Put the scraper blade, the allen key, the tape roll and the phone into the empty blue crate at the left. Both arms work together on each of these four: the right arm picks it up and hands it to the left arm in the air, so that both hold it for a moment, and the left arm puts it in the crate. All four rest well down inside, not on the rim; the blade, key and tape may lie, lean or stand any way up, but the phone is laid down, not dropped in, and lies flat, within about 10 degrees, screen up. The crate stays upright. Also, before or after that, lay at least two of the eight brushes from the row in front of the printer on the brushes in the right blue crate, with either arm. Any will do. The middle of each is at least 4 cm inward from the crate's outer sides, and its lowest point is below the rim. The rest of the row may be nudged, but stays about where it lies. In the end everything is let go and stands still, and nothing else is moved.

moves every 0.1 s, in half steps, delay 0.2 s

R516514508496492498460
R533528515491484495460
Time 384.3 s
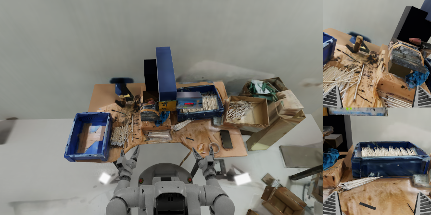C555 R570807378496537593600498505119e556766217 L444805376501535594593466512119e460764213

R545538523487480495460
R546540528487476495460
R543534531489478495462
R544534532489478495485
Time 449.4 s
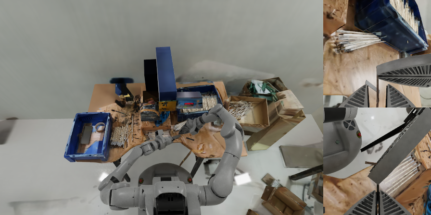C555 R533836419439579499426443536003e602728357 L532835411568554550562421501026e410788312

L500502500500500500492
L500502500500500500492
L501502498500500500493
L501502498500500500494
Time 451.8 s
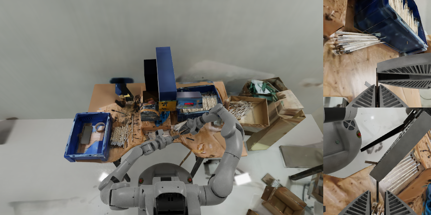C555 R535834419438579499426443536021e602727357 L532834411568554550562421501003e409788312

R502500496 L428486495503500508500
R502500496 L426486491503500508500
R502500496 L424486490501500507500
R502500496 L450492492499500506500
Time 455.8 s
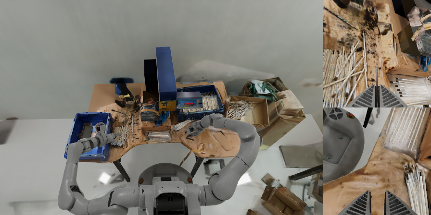C555 R550841417467594513463475589021e615713345 L416819411544570557586448496003e379746284

R502500505497512496500 L446500504502498505500
R504502505496518495500 L432498506503500508500
R505504503495520493500 L422494507503498508500
R503500504496512495500 L447492507
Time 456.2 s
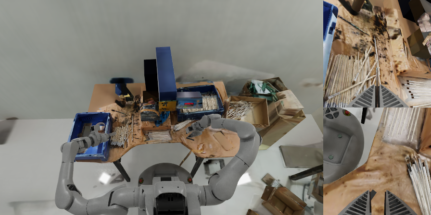C555 R552842417472595513472479594021e614712346 L404820411541571557588452496003e379741285

R503500504496512495500 L447494507502498505500
R505504503495516493500 L431494507504500506500
R508506502495518493500 L419496508503500508500
R503506499496512495500e495510506 L447496507502498505500
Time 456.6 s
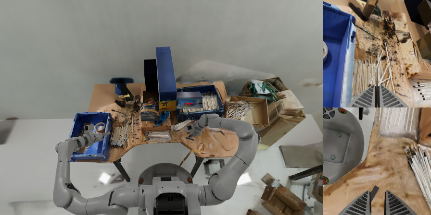C555 R554843417478597512482484597021e612712348 L392819412539571558589455496003e379738286

R503506499496514495500 L446496508502498505500e501502512
R508510497494518495500 L435500509504500506500e500504518
R510510498493520492500 L426496514504498506500
R504504502496512494500 L450490515504498505500
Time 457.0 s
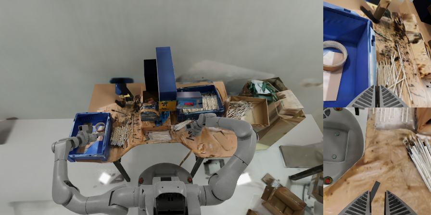C555 R556844417483598510492488599021e610713350 L380822411536573558591459496003e379736289

R504506502496514495500 L460510516504498505500e501520512
R506508501496520495500 L463544510e502540514
R510508503495520493500 L469544516504500500500
R511508501493520492500 L480540521506500501500
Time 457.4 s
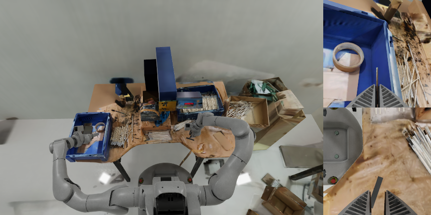C555 R557845416487599508502492600021e608713352 L372826411533574558592462497003e379737292

R509508500493520492500 L490550520506498501500
R510510498493520492500 L497558514e506548510
R507512499495520493500 L497556510e508546511
R506514501495518493500 L505544512
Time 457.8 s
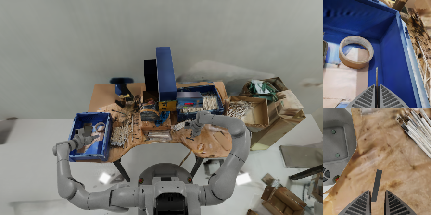C555 R560847416493600505516496599021e604714355 L368838413532574559593463496003e380744296

R507512499494514495500 L502534510
R503510499496512495500e488520510 L498526508
R498508499497508496500 L498516508
R499514497 L498512508
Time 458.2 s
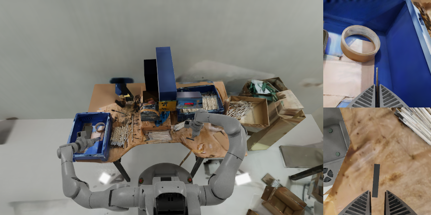C555 R562849416499600502528499596021e600717358 L369849414533573560592462496003e381751298

R498516499500504500500 L497512505
R496514500 L497510505
R496512500 L497508505
R496510503500502500500 L497506505
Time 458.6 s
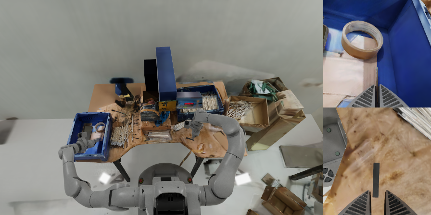C555 R563851416500600501530499595021e599720358 L369852414533573560592462496003e382752299

R495510502 L497506505
R493510501498502499500 L497506505
R495508502 L497504505
R493504501 L497500505502500501524
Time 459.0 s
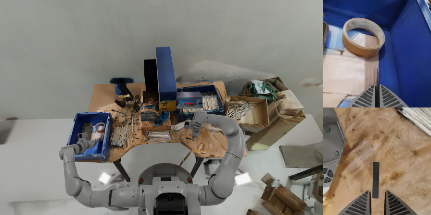C555 R564853416501600501531499595021e599721359 L369854414533573560592462496003e382753300

R492502498 L498498504502500501524
R492500498 L498498504500500500515
R494500499 L498498504
R493500501 L496498503
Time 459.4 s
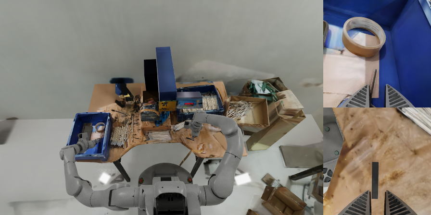C555 R564854416501600500532499595021e598722359 L369854414533573560592462496024e383754301

R493500501 L497498501
R493500501
R492500498
R492500498
R496502500
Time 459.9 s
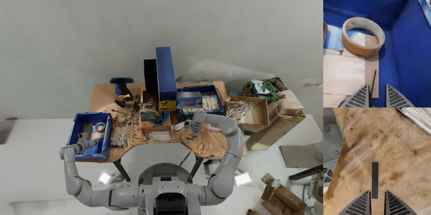C555 R563853416501600500532500595021e598722359 L369854414533573560592462496025e383754301

R496500500
R496500500
R496500500
R496500500
R496500500
R496500500
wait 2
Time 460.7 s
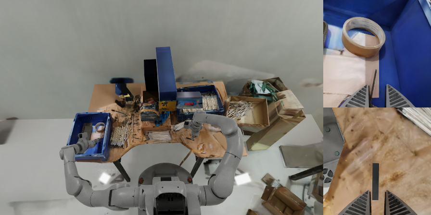C555 R563854416500600500532500595021e598722359 L369854414533573560592462496025e383754301

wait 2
R501506498
R505512496502502501500
R505516494
R504516493
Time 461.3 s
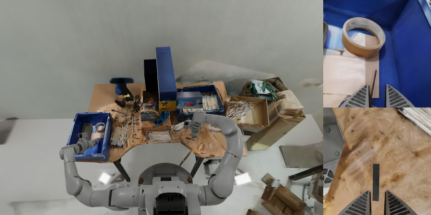C555 R563855416501600501532499595021e598722359 L369854414533573560592462496025e383754301

R500512496
R498510499
R497512501
R499508502
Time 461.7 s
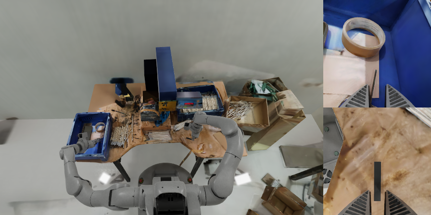C555 R564857415501600500533499595021e599724359 L369854414533573560592462496025e383754301

R497504501
R498504504
R496506503
R496506503
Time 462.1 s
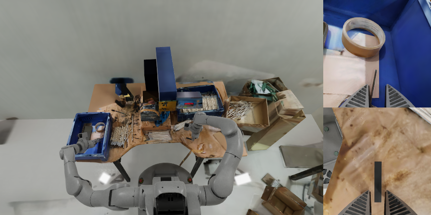C555 R564858415500600500533499594021e599724359 L369854414533573560592462496025e383754301

R496504503
R498504504
R498502504
R498502504
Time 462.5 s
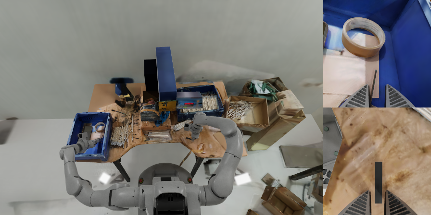C555 R564859414500600500533500594022e599725359 L369854414533573560592462496025e383754301

R498502504
R498502504
R498502504
R498502504
R498502504
R498502504
R498502504500500500495
R498502504500500500495
R498500504502500501495
R498498504502500501495
R497498501499500502495
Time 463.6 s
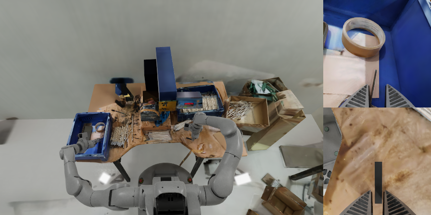C555 R564859415500600500533500594017e598725359 L369854414533573560592462496025e383754301

R498498504500500500495
R500498504502500501495
R499500502502498501495
R500500500500500500495
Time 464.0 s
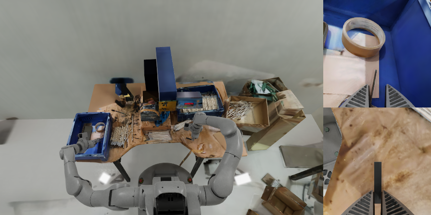C555 R563859415500600500533500594006e598725359 L369854414533573560592462496025e383754301

R500500500500500500495
R500498500500500500495
R500500500500500500508
hold
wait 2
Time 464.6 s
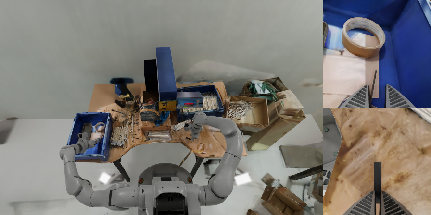C555 R563859415500600500533500594006e599725359 L369854414533573560592462496025e383753301

R500478500 L500470500
R500456500500498500500 L501440498
R498456504503490504500 L502432492
R497470505506484505500 L502438487
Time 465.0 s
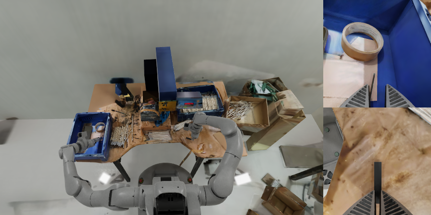C555 R563857414500600500533500594006e599724359 L368849415533572561592462496025e382752300

R494478504506484505500 L501436489
R494484504504490505500 L501458489
R496488503504488505500 L503458490e497494483
R495490502504484505500 L509446491e497492480
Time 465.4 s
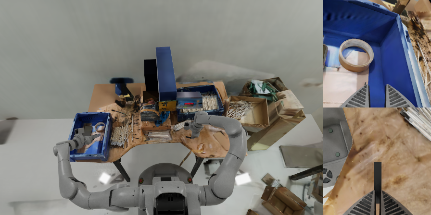C555 R561851415496600504524497597006e603719356 L368834415532573561592462496025e380745295

R490488502506482505500 L516438490
R495492502504488505500 L510464489
R496492503504488505500 L529472488497500496500
R494492504506484505500 L552468486498500495500
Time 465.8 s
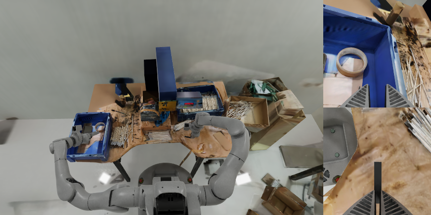C555 R559850415493600506514495599006e605717355 L369823414532573561592462496025e379743292

R491490500506482505500 L566472480497502492500
R496494500503488504500 L546492481496502494500
R496494500503488504500e517506489 L549502483496500494500
R495494502504486505500e522506484 L566502485497500492500
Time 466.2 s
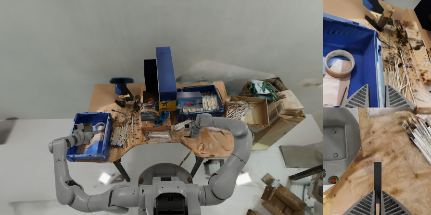C555 R557848416489599509504492600006e608716352 L378815412535572560591459496025e379745287

R486494497505484507500 L582504481498500490500e504530475
R490496497504488506500 L558504487500500491500e501506480
R496494498504488505500 L551510483496500494500
R496494500504484505500 L561502486497500492500
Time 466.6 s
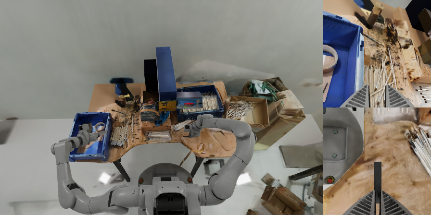C555 R555847416485598511495488599006e611716350 L391814410538570560589454497025e380750284

R491494500506482505500 L578496484498500490500
R494496499503488504500 L555496490501500494500e504510484
R494494499503488504500 L551504488499500493500
R495494502504484505500 L562504489499500493500
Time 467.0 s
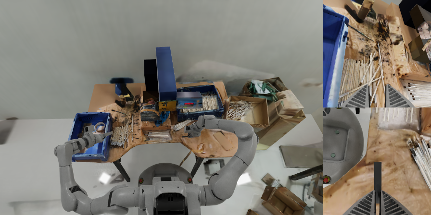C555 R554846416481597512485485598006e613716348 L402813408541568560587450497025e381754281

R495494502506482505500 L573500488500500491500e502502479
R497496501504488505500 L552500491499500493500e495480479
R496494500504490505500 L546508490497498496500
R495494502504486505500 L563506492498498495500
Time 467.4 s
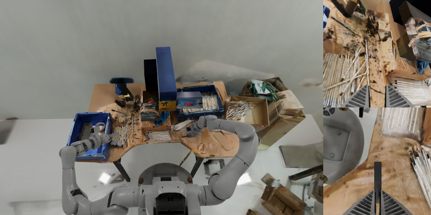C555 R552845417476596513476481595006e614716347 L414813406545566560584446497025e382755277

R493494501506482505500 L576506492500500491500e497484483
R498498499504488505500 L551506492499500493500e494472486
R497496501504488505500 L550512490498500495500
R495494502504484505500 L564510494498498495500
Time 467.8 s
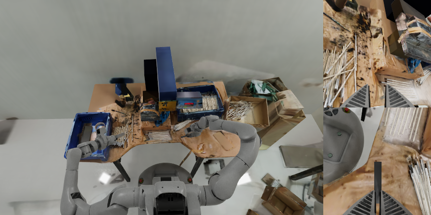C555 R550844417472595514468477592006e616717346 L425812405547565560582443497025e381754275

R493496501504484505500 L577510494498498490500
R499500497503490504500 L551504497499498493500
R498502495503488504500e509514491 L550506499499500493500e500502500
R496500498504484505500 L565510500499500493500
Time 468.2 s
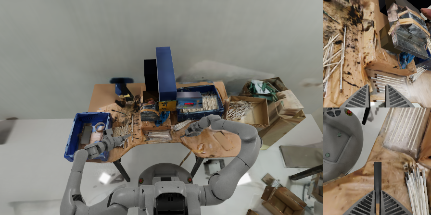C555 R548842418467593514460472587006e617718345 L438814404549563560580440498025e381754274

R490496497506482505500 L575512498499498493500
R495498497504488505500 L552506500
R494496499504488505500 L550504503501498494500
R493496501504484505500 L563508503499500493500
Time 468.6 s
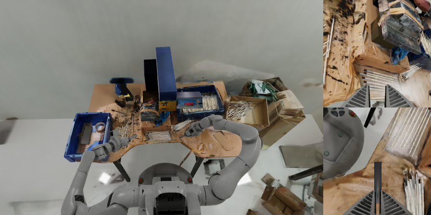C555 R546842417463592514452468582006e618720344 L450816403551562559578437499025e382755275

R489496499504482505500 L574508504500500491500
R493498501504488505500 L550500508501498494500
R491498500504488505496 L547500509
R491494500504484505500 L562506507501498494500
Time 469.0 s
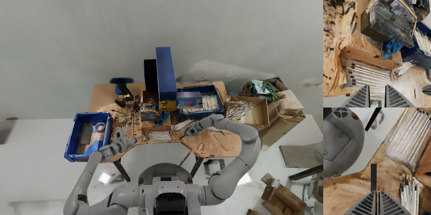C555 R545841418459590513445464575003e618721344 L462819403554560559575434499025e383759278

R489494499506482505500 L573506506502498492500
R492498498504488505500 L547502509503498495500
R492498498503488504500 L547498509501498494500
R491496500504484505508 L562506507501498494500
